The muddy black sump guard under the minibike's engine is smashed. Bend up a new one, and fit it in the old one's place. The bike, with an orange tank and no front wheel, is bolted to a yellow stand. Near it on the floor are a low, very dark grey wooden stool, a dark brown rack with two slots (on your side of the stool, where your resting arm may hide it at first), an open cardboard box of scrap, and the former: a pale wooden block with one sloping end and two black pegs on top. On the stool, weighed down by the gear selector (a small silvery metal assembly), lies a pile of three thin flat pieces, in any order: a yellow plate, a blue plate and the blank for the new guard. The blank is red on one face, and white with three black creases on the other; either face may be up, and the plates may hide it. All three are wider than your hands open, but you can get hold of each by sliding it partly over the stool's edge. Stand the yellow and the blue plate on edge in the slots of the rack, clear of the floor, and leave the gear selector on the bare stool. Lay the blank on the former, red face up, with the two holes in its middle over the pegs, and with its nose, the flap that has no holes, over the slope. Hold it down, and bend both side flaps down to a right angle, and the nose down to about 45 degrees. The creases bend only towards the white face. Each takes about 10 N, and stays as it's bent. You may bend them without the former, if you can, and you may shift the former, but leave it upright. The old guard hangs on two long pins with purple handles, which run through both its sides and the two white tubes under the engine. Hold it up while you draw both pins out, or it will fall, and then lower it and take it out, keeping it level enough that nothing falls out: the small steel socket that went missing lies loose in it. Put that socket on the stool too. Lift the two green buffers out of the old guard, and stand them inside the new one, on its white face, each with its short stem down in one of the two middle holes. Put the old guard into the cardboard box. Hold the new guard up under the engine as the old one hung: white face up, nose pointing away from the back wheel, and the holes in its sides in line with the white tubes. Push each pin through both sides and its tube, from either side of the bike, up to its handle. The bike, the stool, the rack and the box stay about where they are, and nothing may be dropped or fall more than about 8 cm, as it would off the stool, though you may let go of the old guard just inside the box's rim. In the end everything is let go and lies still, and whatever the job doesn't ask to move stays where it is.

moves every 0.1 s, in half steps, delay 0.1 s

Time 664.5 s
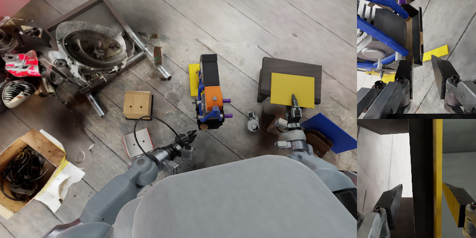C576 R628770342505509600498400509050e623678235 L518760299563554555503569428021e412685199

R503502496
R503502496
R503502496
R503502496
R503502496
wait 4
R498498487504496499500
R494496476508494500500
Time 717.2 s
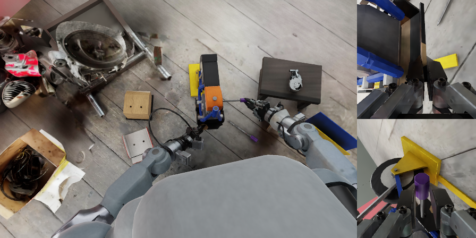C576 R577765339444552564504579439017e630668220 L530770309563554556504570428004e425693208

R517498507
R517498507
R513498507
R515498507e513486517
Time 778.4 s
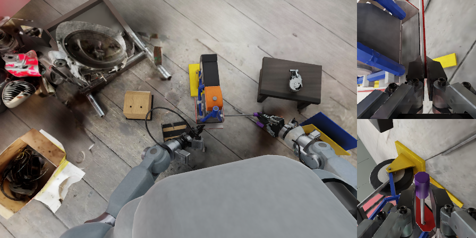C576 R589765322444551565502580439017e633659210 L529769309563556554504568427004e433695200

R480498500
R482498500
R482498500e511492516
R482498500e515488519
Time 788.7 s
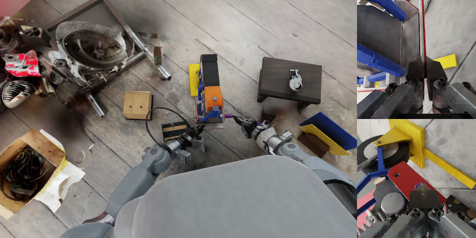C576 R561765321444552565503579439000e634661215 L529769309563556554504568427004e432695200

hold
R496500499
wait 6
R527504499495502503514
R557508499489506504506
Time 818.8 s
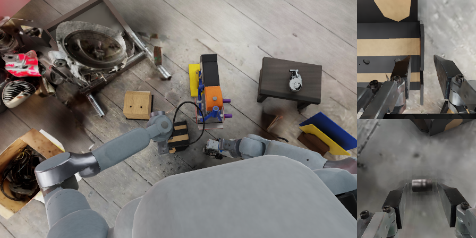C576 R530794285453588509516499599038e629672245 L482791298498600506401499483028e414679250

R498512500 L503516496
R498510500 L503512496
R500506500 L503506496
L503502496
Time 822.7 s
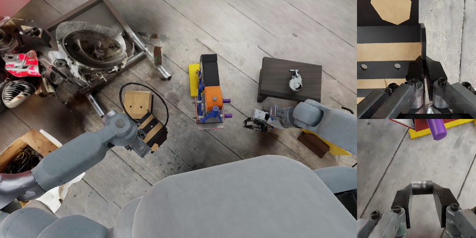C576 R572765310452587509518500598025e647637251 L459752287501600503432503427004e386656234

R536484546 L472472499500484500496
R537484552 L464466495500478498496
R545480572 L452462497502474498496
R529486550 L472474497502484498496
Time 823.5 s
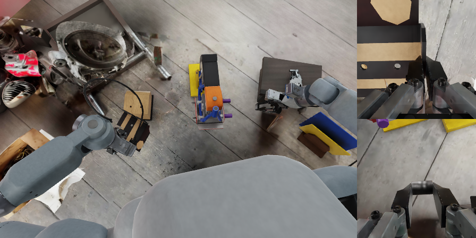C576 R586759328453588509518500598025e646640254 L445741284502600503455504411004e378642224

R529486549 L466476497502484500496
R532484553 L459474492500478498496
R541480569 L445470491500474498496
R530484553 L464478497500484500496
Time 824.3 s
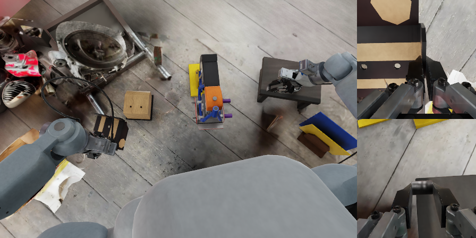C576 R598754348453588509518500598025e641648262 L430733280504600503482504402004e374627210

R522514535 L456480494502480500496
R519540528 L447474488500474498496
R515540525 L441474488500476500496
R513532517 L441476488500474500496
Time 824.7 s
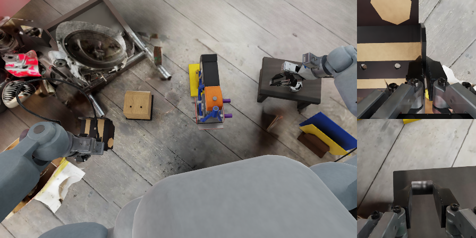C576 R602757355453588509518499598025e636653267 L421728278504600504498504400004e374618203

R509532506 L438474486500470498496
R502528500 L437478488500474500496
R502514500 L437480488500474500496
R501502504 L436478485500470500496
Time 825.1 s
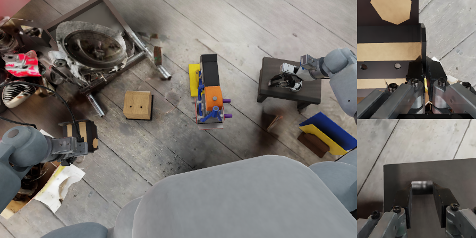C576 R603763356453588509519499598025e633657270 L410724274506600504518503402004e376608195

L436480485500474502496
L440484482500474500496
L435484479500470498496
L435486479500474500496e514454480
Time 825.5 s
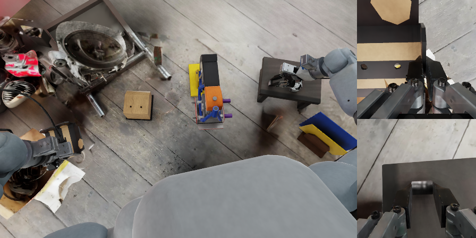C576 R603763356453588510519499598025e633657270 L399721271506600504535502406004e378602190

L437490479502474500496e513456484
L434492473500472500496
L436494473498474500496
L436496473498474500496
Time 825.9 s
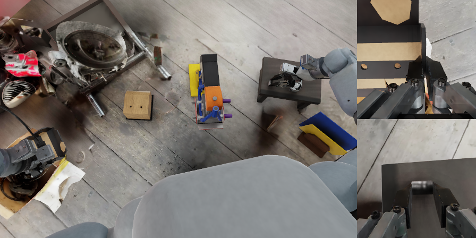C576 R603763356453588510519499598025e633657270 L387720266506600506552502414004e381594186

L432498472500472500496
L430498472500474500496
L434500471500474500496
L430500470500470500496
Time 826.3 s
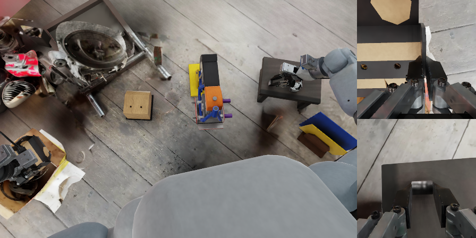C576 R603763356453588510519499598025e633657270 L376720261507600506566500425004e382591184

L432498470500472500496e506480499
L436514473500476500496e500488508
L436530471498476500496
L444536473498478500496
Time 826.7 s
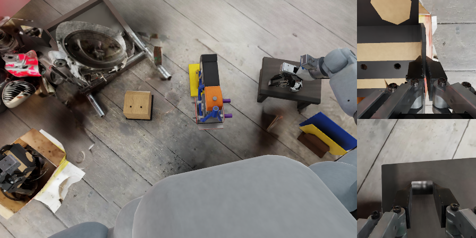C576 R603763356453588510519499598025e633657270 L364722256506600507579499439004e383589184

L465550483500488500496
L483564493
L497564495498498498496
L496562497
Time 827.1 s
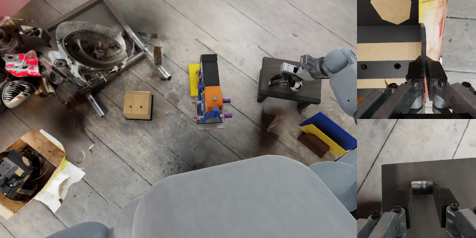C576 R603763356453588510519499598025e633657270 L358733253506600508583499444004e380594188

L492566500
L496562499
L494564499
L492564500
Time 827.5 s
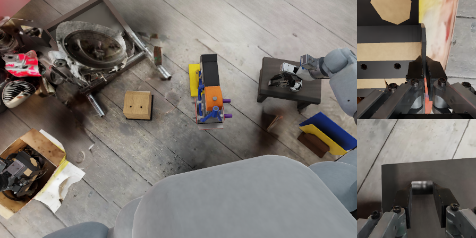C576 R603763356453588510519499598025e633657270 L357747254506600507583499445004e377603193

L496546499
L492538498
L489538502
L496540501
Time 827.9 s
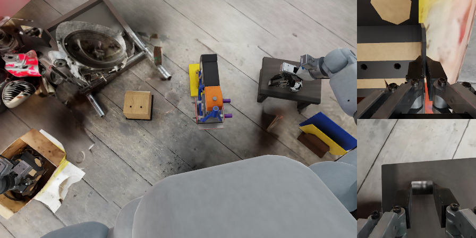C576 R603763356453588510519499598025e633657270 L356755254507600507583499445004e375609197

L496520499
L494516499
L493518503
L498520502
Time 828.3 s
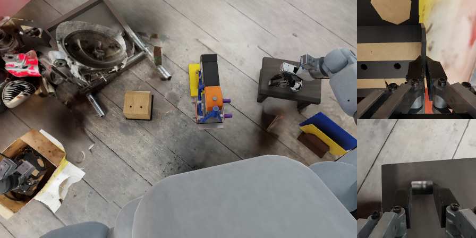C576 R603763356453588510519499598025e633657270 L356760254507600507583498445004e375613199

L496514501
L496512501
L498514502
L498514502
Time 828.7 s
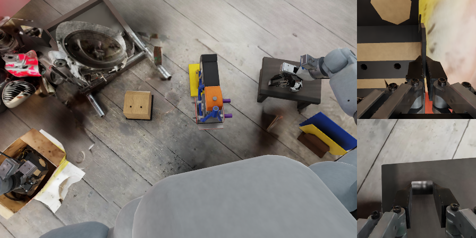C576 R603763356453588510519499598025e633657270 L355764254507600507583498445004e374616200

L498512500
L498506500
hold
hold
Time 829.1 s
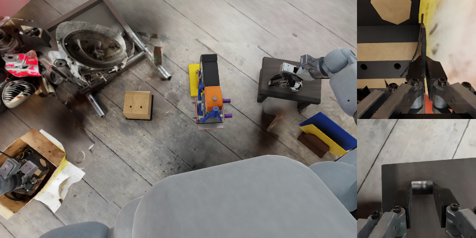C576 R603763356453588510519499598025e633657270 L355765254506600507583499445004e374617201

hold
R500500500500502500519 L500498500500498500519
R500500500500502500519 L502500500500498500519
R501500496500500500517 L500500498500500500516
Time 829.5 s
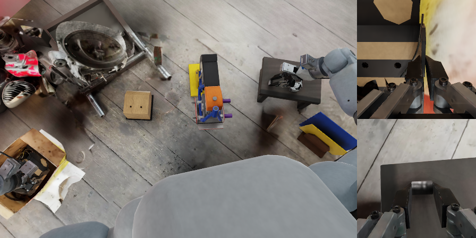C576 R603763357453588510519499598031e633657270 L355765255506600507584499445011e374617201

R503500496500500500505
R503500496
hold
hold
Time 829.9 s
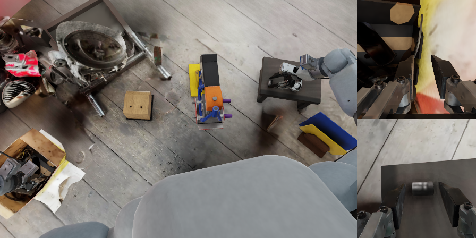C576 R603763356453588510520499598042e633656270 L355765254507600507584499445021e374616201

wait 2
R513478496 L496472497
R524456494 L497446495
R528440493 L494420501
R521438488 L500412508
R511436484 L504402513
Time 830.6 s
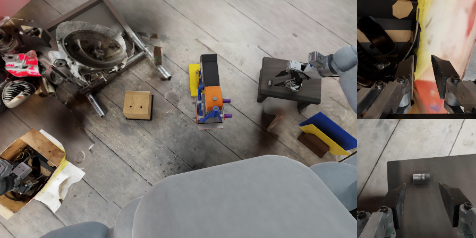C576 R607754355453587511520499598042e637651267 L354754252506600506584498446021e375609196

R507434483 L507396516
R505430483 L515394519
R505430483 L520394522
R502460488 L522420521e518448483
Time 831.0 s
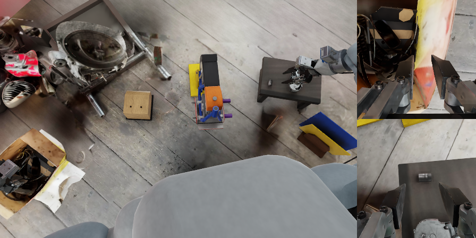C576 R610740353453587511520499598042e643642262 L356734253506600506584498446021e379597189

R499488494 L519450518e511462494
R497504493 L517472507
R499502496 L513476507
L509478508
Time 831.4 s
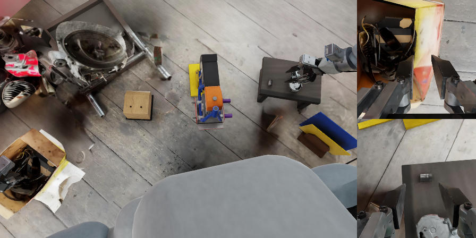C576 R610737352453588511520498598042e644638261 L359724255506600507584498445021e382590187

L509482508
L506484509
L507484507
L506484509
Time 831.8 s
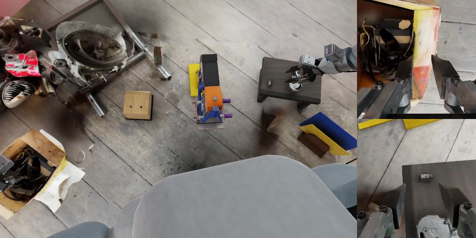C576 R610737352453587511520499598042e644638261 L360721256507600507584498445021e382588186

L505484507
L503490507
L501494506
L501498506
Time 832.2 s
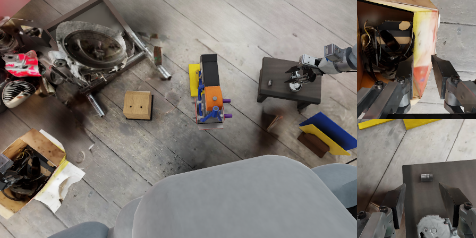C576 R610737352453588511520499598042e644638261 L361719256506600507584498445021e383587185

L501498504
L501498504
L501498504
L499498504
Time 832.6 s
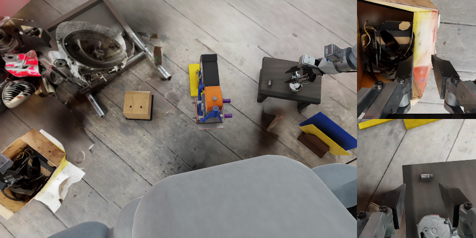C576 R610737351453588511520499598042e644638261 L361719256506600507584498445021e383587185

L499498504
L499498504
L499498504
hold
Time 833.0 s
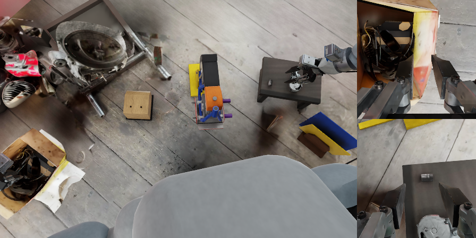C576 R610737351453588511520499598042e644638261 L361719256507600507584498445021e383587185

hold
hold
hold
hold
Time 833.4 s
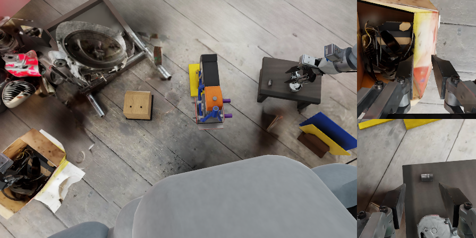C576 R610737351453588511520499598042e644638261 L361719257506600507584498445021e383587185

hold
hold
hold
hold
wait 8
done
